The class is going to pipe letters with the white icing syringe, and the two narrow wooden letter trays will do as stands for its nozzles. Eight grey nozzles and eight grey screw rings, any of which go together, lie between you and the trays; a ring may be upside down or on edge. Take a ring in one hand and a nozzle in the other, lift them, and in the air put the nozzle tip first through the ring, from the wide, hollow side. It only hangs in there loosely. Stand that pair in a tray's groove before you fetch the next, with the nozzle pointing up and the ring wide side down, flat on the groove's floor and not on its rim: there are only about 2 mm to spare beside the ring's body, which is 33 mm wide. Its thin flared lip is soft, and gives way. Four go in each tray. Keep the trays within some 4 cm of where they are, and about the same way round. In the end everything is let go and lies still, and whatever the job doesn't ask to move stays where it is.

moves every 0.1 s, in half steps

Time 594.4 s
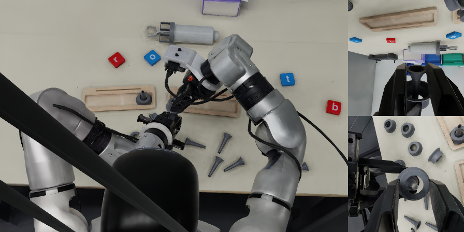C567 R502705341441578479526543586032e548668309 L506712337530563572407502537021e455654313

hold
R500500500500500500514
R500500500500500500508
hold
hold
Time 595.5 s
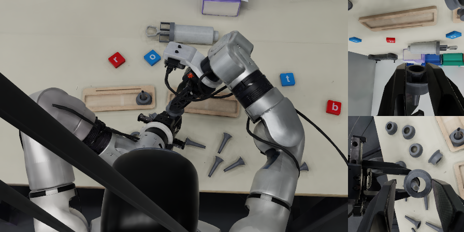C567 R502703341440577479526544586040e547667310 L506712337530563572407501537021e455653313

hold
hold
hold
R502502500498500500460
R500502500498500500461
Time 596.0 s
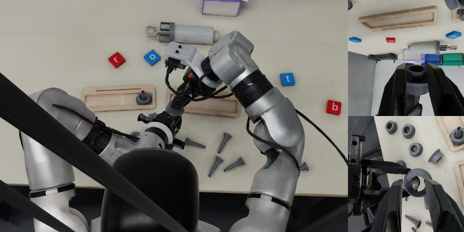C567 R502703341440577478526544586015e547667310 L506712337530563572407501537021e455653313

R500502500500500500476
R500500500500500500495
R502500502500500500495
R502500502500500500495
hold
hold
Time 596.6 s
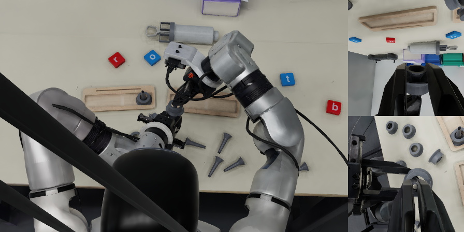C567 R502703341440577478525544586006e547667310 L506712337530563572407501537021e455653313

hold
hold
L500500500500500500531
L500500500500500500531
L500500500500500500521
hold
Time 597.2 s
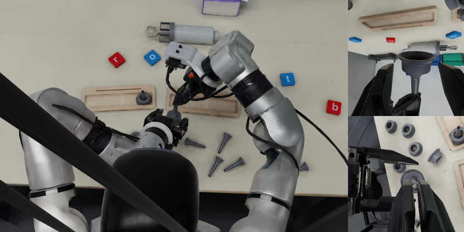C567 R503703342440577478526544586006e547667310 L506712337530563572407501537050e455653313

hold
hold
hold
R511508505502498500495 L490482481
R525516512506498499495 L478464464
R546528522514494497495 L472460461490494499500
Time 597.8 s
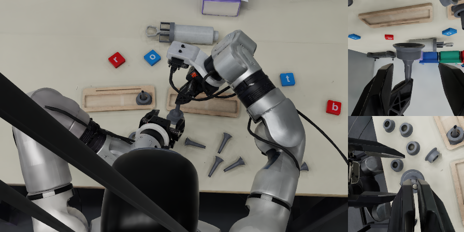C567 R505705343440578480525542588006e548668309 L504707334529563572407502536050e453650311

R563538526520490494495 L473466466482490498500
R557534525520490494495 L473480474478488500500
R557534525521490492495 L474484478476490500500
R561538526521490492495e521506490 L472482483476488500500
R563538528521490492495e517506492 L472482485476488500500e455494470
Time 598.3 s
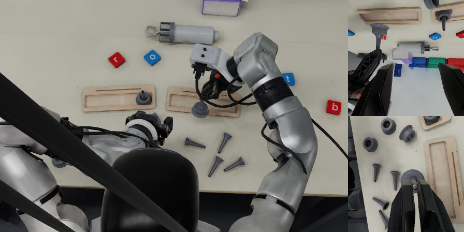C567 R517711348445583488521527594006e553670307 L498700331524570567404507526050e444644305

R561538526520488494495 L474492480474488501500e459502476
R555536525520490496495 L474496484476488498500
R554534521518492494495 L477498486478488500500
R544528516514494497495 L481498490484492500500
R533526513512494495495 L483502490486492499500
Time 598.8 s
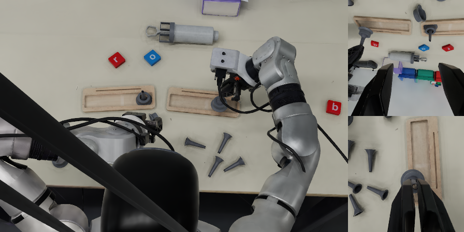C567 R528718353448586496515513598006e555673306 L492698329519580557402512516050e436644299

R525526510512494497495 L485506491486492499500
R519524506510494497495 L487508491488492499500
R515522505508496497495 L489506493490494499500
R515518505508498497495 L489504495492494499500
R510518503506498497495 L491506493490496501500
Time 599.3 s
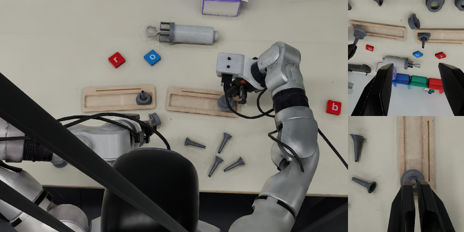C567 R532723355451587502511505599006e555676306 L489699327517584551401514509050e434644297

R512516503506496497495 L491506495492494501500
R512516503506498497495 L491504495492494501500
R508514501 L494502499494496499500
R504510498 L496502500
R504506498
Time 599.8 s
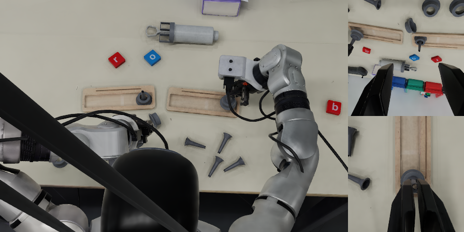C567 R534724356452587504510501599006e555677306 L488699326516586549401514506050e433645296

R502506496
R504506496
R504506496
R502504498
hold
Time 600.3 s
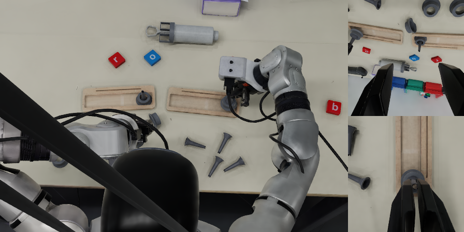C567 R534725356452588504510501599006e556677306 L488699326516586548401515506050e433645297

hold
hold
R500514500
R498522500
R500526502
R502522502
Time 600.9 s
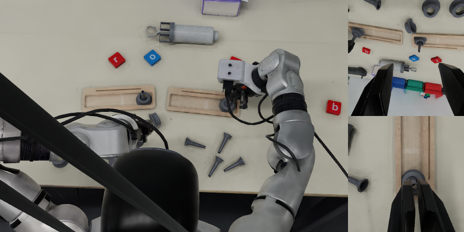C567 R534728356451587503510502599006e555679306 L488699326516586548401515506050e433645297

R502516502
R502510496
R499508488
R497506486
R491506493
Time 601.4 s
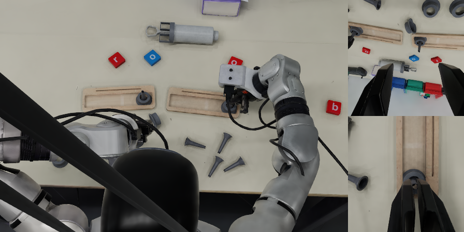C567 R535731354452588504511501599006e556680305 L488699326516586548401515506050e433645297

R492506499
R498506500
hold
hold
hold
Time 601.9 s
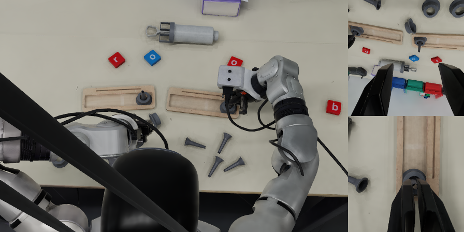C567 R534731354452588504510501599006e556680305 L488699326516586548401515506050e433645297

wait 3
R498498500500500500528 L501520494488492497493
R500498500500500500528 L503538490475484492493
R500488500500500500520 L505548489469476487500
R502478500 L505548491469474487500
R510466497 L505546491467474487500
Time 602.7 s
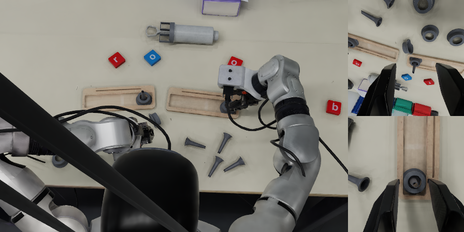C567 R535730354452588504511502599032e557679304 L489708324516593532403520490044e435648301

R518458494500498500500 L505544491467474487500
R535458487502488496500 L505540491466474485500
R544460480501480494500 L507540491467476487500
R560464472503476492500 L507536491469476487500
R569470467503476490500 L507534489469478487500
